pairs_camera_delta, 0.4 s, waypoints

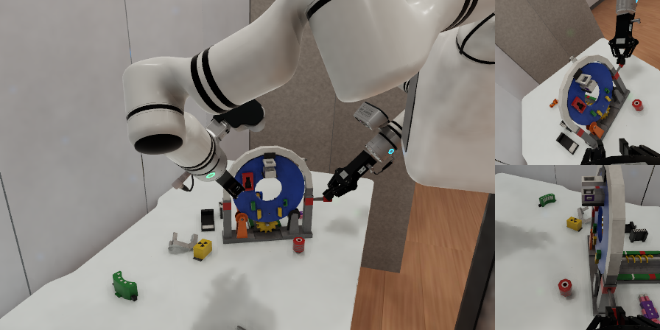R 194 72 928, -70 69 17, -12 -35 93, 8. L -31 34 699, 19 27 94, 68 66 -32, 25. Camera 515, 0 -93 -37

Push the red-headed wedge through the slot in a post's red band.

R: position x=-4 y=+0 z=+0 rotation rx=+0.7 ry=+0.7 rz=+0.2 grip=-8 | L: position x=+0 y=+0 z=+0 rotation rx=-0.4 ry=+0.2 rz=+0.4 grip=-1
